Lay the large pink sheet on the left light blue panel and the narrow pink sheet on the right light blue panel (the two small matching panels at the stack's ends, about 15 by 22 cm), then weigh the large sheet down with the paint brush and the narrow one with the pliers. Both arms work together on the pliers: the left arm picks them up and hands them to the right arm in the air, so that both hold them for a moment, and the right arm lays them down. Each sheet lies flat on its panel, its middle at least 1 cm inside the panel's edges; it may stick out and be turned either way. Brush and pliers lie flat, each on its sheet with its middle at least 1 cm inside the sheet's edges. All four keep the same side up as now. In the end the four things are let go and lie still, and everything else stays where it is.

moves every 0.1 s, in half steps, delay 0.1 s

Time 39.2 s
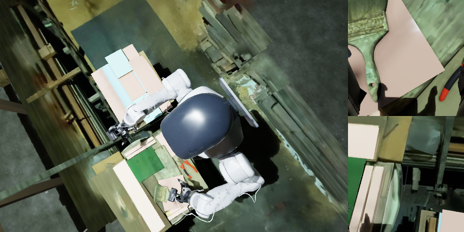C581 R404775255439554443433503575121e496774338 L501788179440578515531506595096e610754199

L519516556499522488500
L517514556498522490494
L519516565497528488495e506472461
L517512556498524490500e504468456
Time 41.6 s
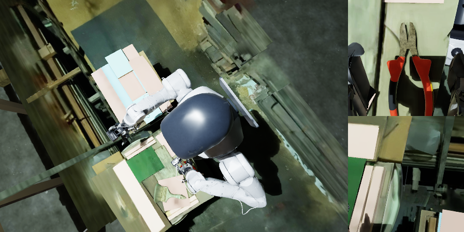C581 R404775255439554443433503575121e496774338 L512807216469588535575500567077e609744181

hold
hold
L496528505500500500486
L492554508500498500486
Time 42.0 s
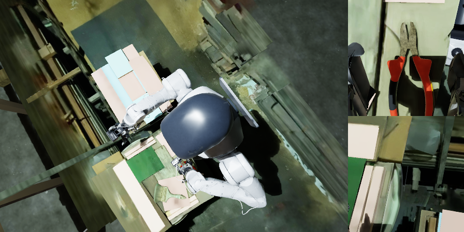C581 R404775255439554443433503575121e496774338 L511808216468588534574500567075e609744182

L494564513503498499479
L494556513503498499485
L496540509501500498492
L497530507501500498493e489504495
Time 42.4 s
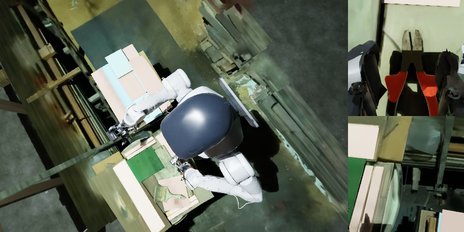C581 R404775255439554443433503575121e496774338 L510819217468588534573500569052e607749186

L498528505500500500494e491500491
L499526502
L501520503
L499516502
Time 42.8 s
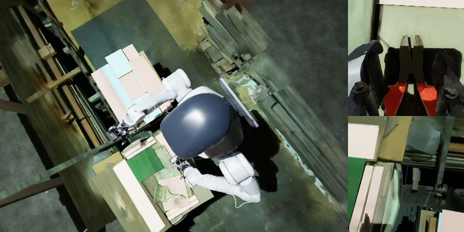C581 R404775255439554443433503575121e496774338 L509825218468589533573500569046e605750185

L499514502
L501512503
L501512503
L501514503e493498490
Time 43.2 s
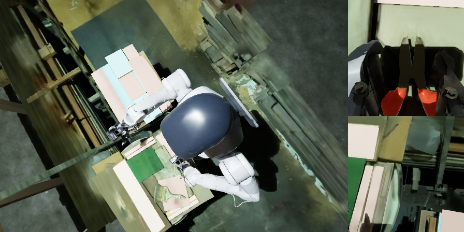C581 R404775255439554443433503575121e496774338 L509828217468589533572501569046e605751186

L500510504e493498490
L500506500
L503506499
L505506498
